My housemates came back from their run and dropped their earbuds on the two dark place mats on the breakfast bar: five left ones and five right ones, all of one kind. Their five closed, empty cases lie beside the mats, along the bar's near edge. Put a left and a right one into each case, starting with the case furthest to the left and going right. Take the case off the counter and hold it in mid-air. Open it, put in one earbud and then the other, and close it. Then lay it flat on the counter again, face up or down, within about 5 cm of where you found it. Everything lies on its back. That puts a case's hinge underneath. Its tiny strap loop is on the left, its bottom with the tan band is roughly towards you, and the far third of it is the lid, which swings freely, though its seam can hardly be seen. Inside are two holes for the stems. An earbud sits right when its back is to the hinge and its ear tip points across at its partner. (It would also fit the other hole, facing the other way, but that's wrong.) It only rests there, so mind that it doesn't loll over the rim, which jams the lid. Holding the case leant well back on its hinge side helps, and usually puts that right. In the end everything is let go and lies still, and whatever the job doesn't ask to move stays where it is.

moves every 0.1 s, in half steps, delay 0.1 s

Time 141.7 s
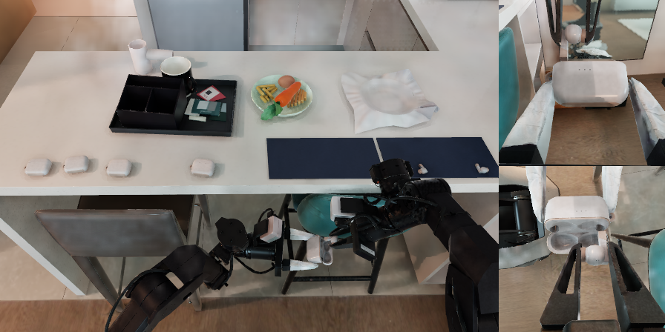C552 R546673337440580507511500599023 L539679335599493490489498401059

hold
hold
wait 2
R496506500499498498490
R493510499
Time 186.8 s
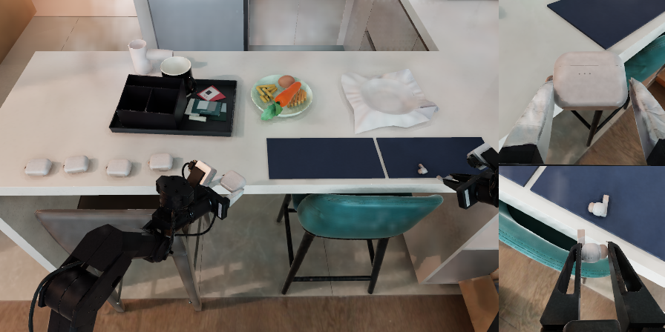C552 R621670378464558573585490551023 L492674377568524569573489432059

R433492464493482495490 L542504459506522494490
R454486477498486496490 L529506473503514496490
R455488476496486497490 L529504473503516496490
R449492469495484496490 L536502465503520494490
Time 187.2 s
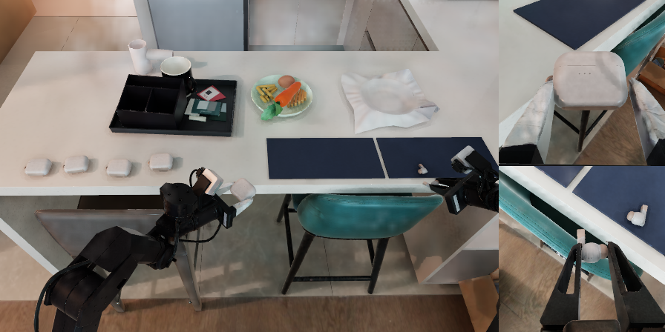C552 R610669373458562566579489561023 L498674371577519561563489423059

R433494464493480495490 L540504460505522493490
R454490477495488496490 L529506473503514496490
R458488477498488496490 L527506474502514495490
R449492469495484496490 L534502466503518494490
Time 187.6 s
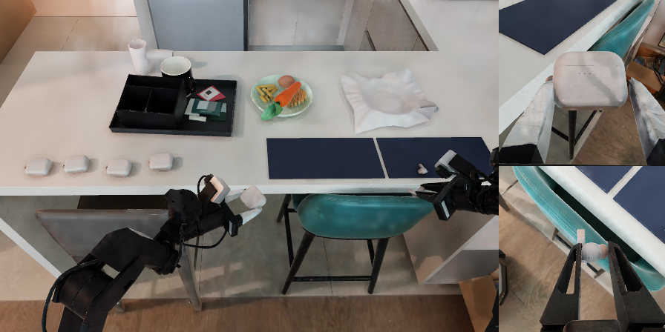C552 R600668368452565559571489569023 L504675365584515552553490416059

R434492463493480495490 L540504460503522494490
R454492477497486495490 L529506473503514496490
R456492478498488496490 L528504476503514496490
R447494469495484496490 L533500469503518494490
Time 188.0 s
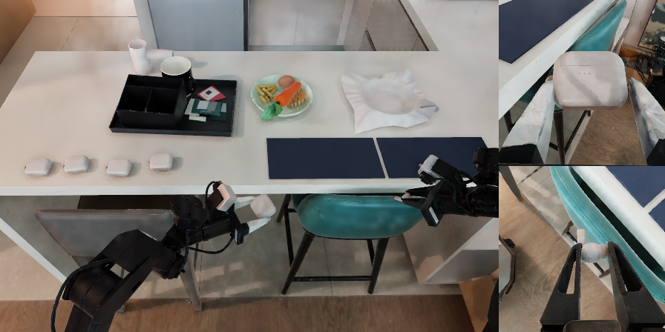C552 R590667362448568551563490577023 L510675360590511542543491410059

R433490464494480494490 L542500459505522493490
R455490476496488497490 L529500473503514494490
R457492475496488497490 L528500476502514495490
R449494469495484496490 L534498470503518494490
